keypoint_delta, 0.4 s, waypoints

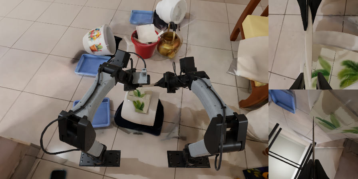R 107 667 440, -75 60 27, 3 44 -90, 4. L 20 645 431, 60 77 23, -2 30 -95, 17. Camera 1008, -1 85 52, 100 2 0

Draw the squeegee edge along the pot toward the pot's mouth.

R502505490487488490495494507 L488499505493504497487513490
